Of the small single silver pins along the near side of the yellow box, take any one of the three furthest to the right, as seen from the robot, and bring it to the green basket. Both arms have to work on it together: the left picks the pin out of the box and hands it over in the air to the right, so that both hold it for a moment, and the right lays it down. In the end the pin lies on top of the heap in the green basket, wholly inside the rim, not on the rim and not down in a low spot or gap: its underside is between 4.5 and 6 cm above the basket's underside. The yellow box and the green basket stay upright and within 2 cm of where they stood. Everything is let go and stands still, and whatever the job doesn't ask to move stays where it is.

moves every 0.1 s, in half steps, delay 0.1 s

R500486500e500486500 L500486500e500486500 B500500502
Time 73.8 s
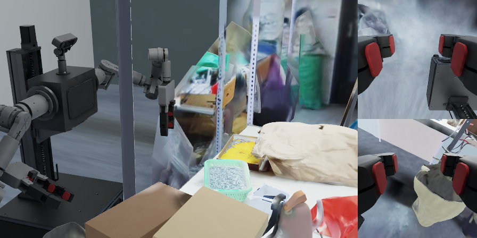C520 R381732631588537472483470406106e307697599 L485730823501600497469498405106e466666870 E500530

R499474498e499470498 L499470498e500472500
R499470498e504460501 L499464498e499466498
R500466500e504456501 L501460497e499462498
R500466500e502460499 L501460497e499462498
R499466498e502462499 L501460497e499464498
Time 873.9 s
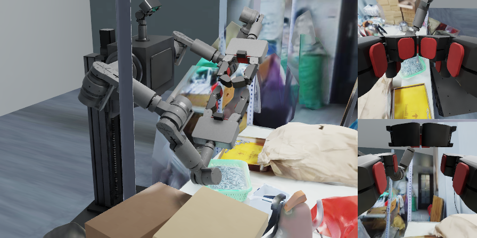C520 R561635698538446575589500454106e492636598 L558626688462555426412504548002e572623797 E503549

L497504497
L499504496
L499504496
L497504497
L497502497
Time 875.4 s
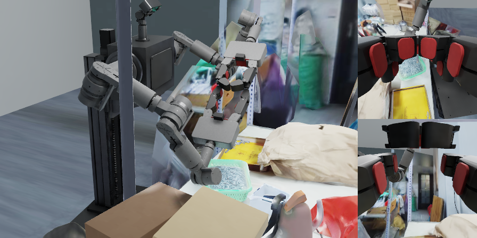C520 R561635698538446575589500454106e492636598 L556629685462555426412504548002e571626794 E503549

hold
Le497500490
Le497500490
hold
hold
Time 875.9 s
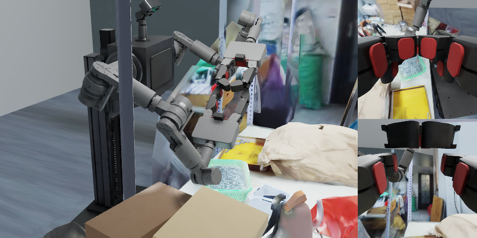C520 R561635698538446575589500454106e492636598 L556629685462555426412504548002e571626793 E503549

hold
L497500499
L497504497
L497504497
hold
L499502498
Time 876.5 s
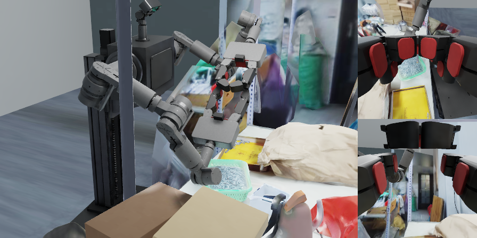C520 R561635698538446575589500454106e492636598 L556630685462555426412504548002e570627793 E503549

L499504498
L499504496
L499502496
hold
hold
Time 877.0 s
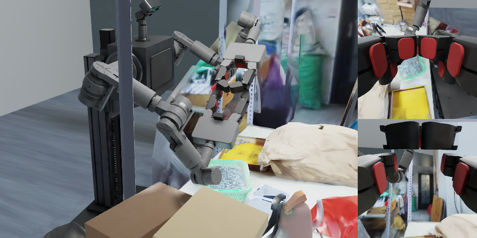C520 R561635698538446575589500454106e492636598 L555631684462555426412504548002e570627793 E503549

L501500502
L501498504
L501498504
L501500504
L501500504
L501500504
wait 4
R499498498
R499498496
hold
R497498499
R497496497
R499498496
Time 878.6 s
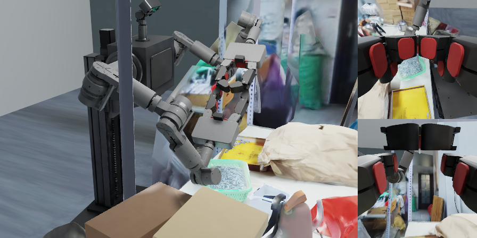C520 R561635697538446575589500455106e492635597 L556631685461555426412504548002e570627793 E503549

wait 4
R499498498
R499496498
R499496498
R499496496
hold
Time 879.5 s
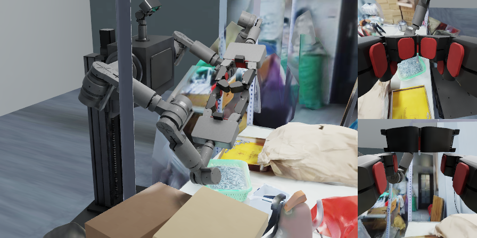C520 R561634697538446575589500455106e492634597 L556631685461555426412504548002e570627793 E503549

hold
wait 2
R498498501
hold
hold
R498498501
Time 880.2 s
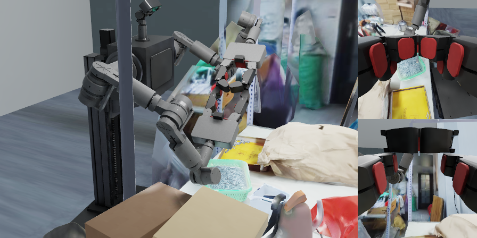C520 R561634697538446575589500454106e492634596 L555631685461554426412504548002e570627793 E503549

hold
hold
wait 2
R499500498500500500460
R499500498500500500460
R500500500500500500460
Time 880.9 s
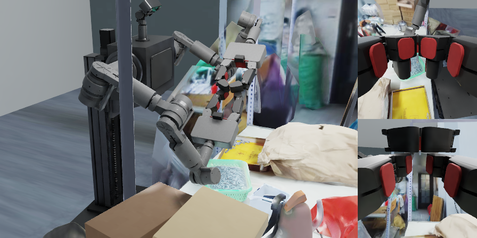C520 R560634697538446575589500455072e492634596 L555630685461554425413504548002e570627793 E503549

R500500500500500500460
R500498500500500500496
hold
hold
hold
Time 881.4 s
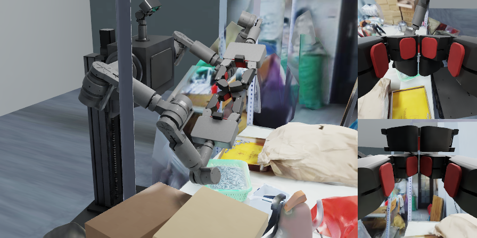C520 R560634697538446575589500454002e492634596 L555630685461554425413504548002e570627793 E503549

hold
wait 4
R499498498
hold
R499498498
R497496499
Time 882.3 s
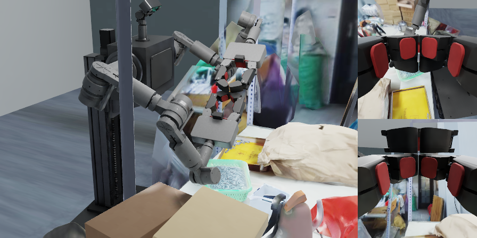C520 R560634697538446575589500455001e492633596 L555630685461554425412504548002e570627793 E503549

R497496499
hold
hold
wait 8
R499498498
R499496498
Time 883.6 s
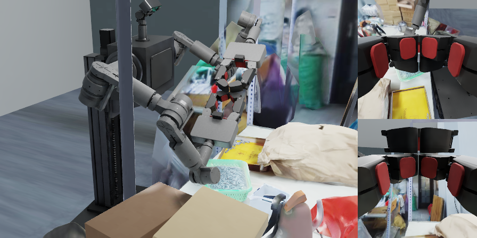C520 R560634696538446575589500455001e493633595 L555630685461554425412504548002e570627793 E503549

R499494498
R499494496
R499496498
hold
hold
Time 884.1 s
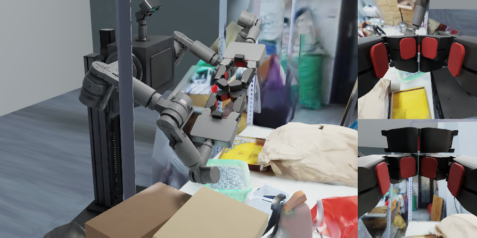C520 R560633696538447575589500454001e493632595 L555629684461554425413504548002e570627793 E503549

hold
R499500498
R499500496
R499500496
R497500497
R497500497
R499500496
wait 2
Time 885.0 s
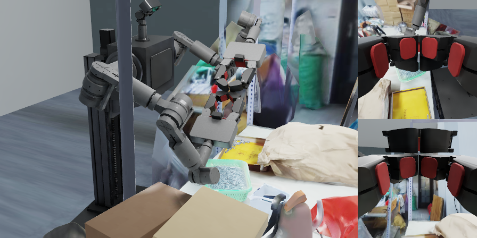C520 R559634695538447575589500454001e492632594 L555629684461553425413504548002e570627793 E503549

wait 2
R497500497
R497502497
R499502496
hold
R499500496
R499500496
hold
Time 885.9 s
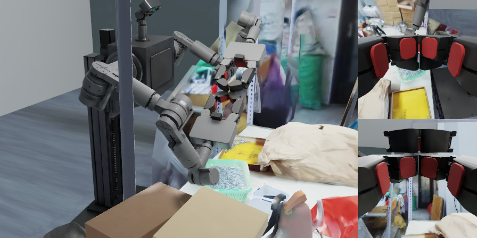C520 R559634694538447575589500454001e492633594 L555629684461554425413504548002e570627793 E503549

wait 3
R501508504
R505516509
R506520513
R506522513
R503514510
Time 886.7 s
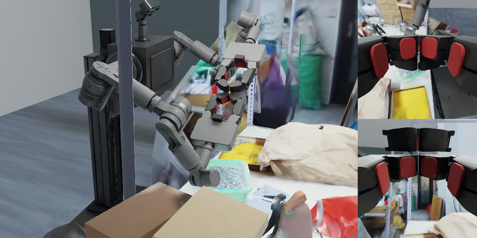C520 R560637695538446575589499454001e492635596 L555630685461554425413504548002e570627793 E503549

R506498513
R511488520
R512484524
R511486522
R511486522
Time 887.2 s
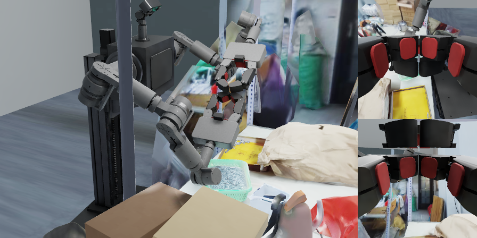C520 R562635700538446575589500454001e493636599 L555630685461554425413504548002e570627793 E503549

R511486522
R511486522
R511486522
R506492513
R502500506
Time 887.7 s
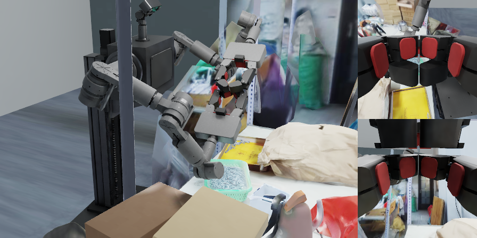C520 R564631704538445575589500455001e494633601 L555630685461554425413504548002e570627793 E503549

hold
hold
R499498498
R499494496
R501494496
R501494496
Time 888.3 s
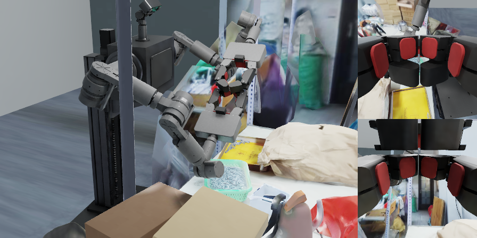C520 R564630704538445575589500455001e495632600 L555630685461554425413504548002e570627793 E503549

R499494496
R499492496
R499496498
hold
hold
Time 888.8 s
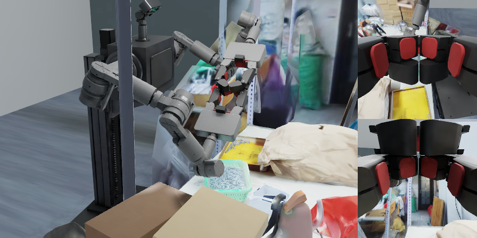C520 R564629703538446575589500454001e495631599 L556630685461554425412504548002e570627793 E503549

hold
R500500500
R499502498
R499502496
R499502496
R499502496
R499502496
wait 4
R500502500
hold
R500502500
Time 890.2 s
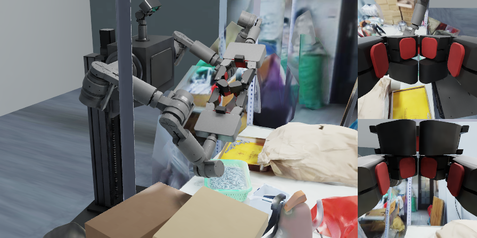C520 R564629703538446575589499454001e495631599 L555630685461554426413504549002e570627793 E503549

R500504500
hold
R500504500
hold
hold
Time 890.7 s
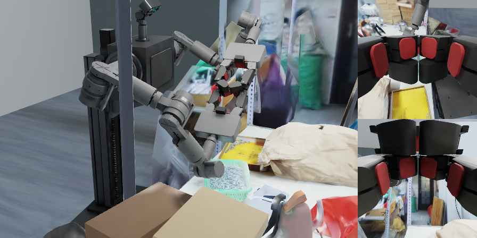C520 R564630703538446575589499455001e494632600 L555631685461554426413504549002e570627793 E503549

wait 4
R500502500
R501502502
R501502502
R500504500
hold
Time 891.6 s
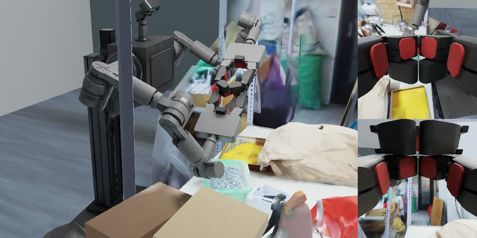C520 R564630703538445575589499454001e494632600 L555631685461554426413504549002e570628793 E503549

hold
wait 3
R501502502
hold
R500502500
R500504500
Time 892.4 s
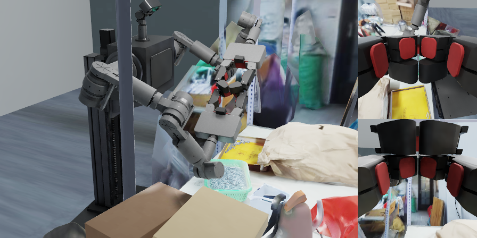C520 R564630703538445575589499454001e494633600 L555631685461555426413504549002e570628793 E503549

hold
hold
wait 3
R501502502
hold
R499502503
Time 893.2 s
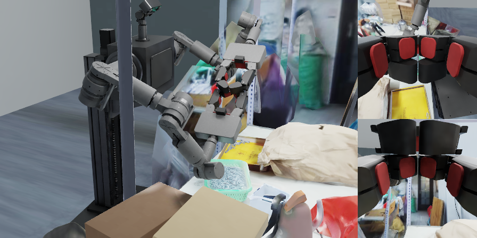C520 R564631703538445574589499454001e494634600 L555632685461555426413503548002e570628793 E503549

R499502503
R501504502
R501504502
hold
hold
hold
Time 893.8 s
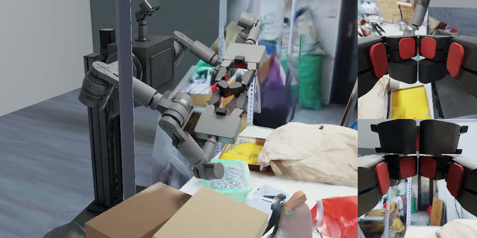C520 R564631703538445574589499454001e494634601 L555632685461555426413503548002e570628793 E503549

hold
hold
R499504503
R499504503
R501504502
R499504503
R499504503
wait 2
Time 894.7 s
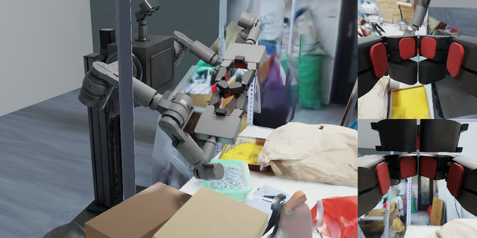C520 R564632703538445574589499454001e494635601 L555632685461555426413503548002e570628793 E503549

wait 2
R502498506
R504496507
R502500508
R502500506
R501502504
R501502502
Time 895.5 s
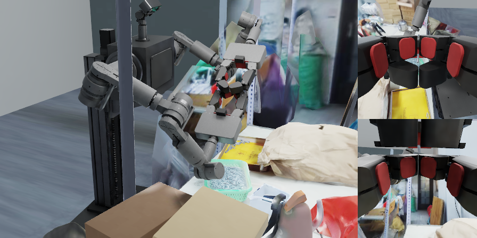C520 R565632704538445575589499454001e494635602 L556631685461555426412503548002e570628793 E503549

R503502501
R503504503
R501504504
R501502504
Re494508496
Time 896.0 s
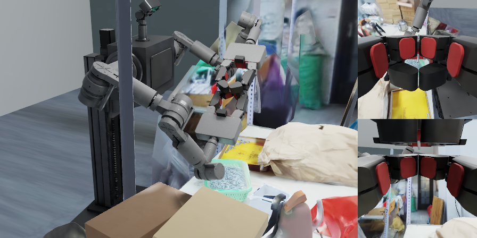C520 R565633705538445575589499454001e494636603 L556631685461555426412503548002e570628793 E503549

Re494508494
hold
hold
hold
hold
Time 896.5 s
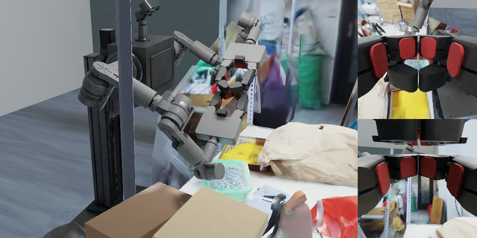C520 R565634705538446575589499454001e493637602 L556631685461555426412503548002e570628793 E503549

hold
hold
hold
hold
R496504495500500500540
R493508490500500500540
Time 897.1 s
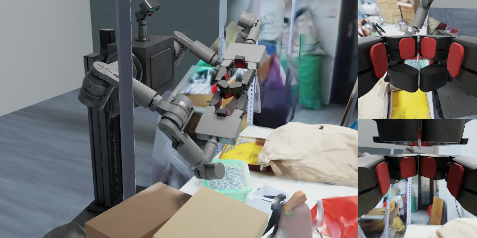C520 R565634705538446575589499454003e493637602 L556631685461555426412503548002e570628793 E503549

R492510488500500500540
R494508487500500500540
R494508489500500500540
R495506491500500500535
R496504493500500500540
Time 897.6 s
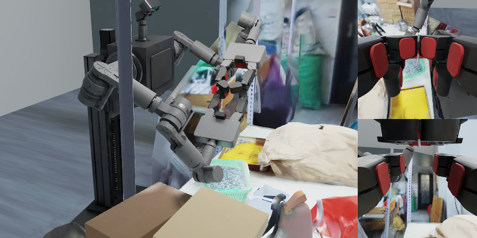C520 R563636703538446575589499454096e492638601 L556631685461555426412503548002e570628793 E503549

R496504493500500500514
R496504493
R496504493
R496502493
R496502495
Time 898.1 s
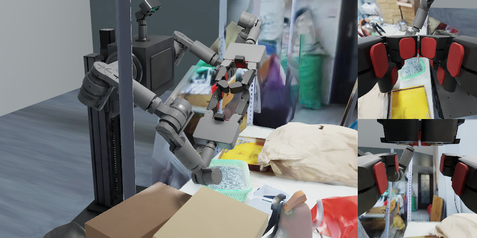C520 R562637701538446575589499454106e491639600 L556631685461555426412503548002e570628793 E503549

R498502494
R498502494
R499502496
R497502497
R497502497e491508492
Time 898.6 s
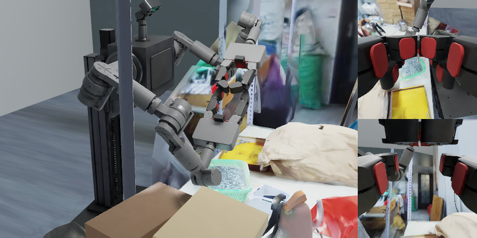C520 R562638700538446575589499454106e491639599 L556631685461555426412503548002e570628793 E503549

R499500496e491508492
R498500494
R498502494
R497502497
R497502497
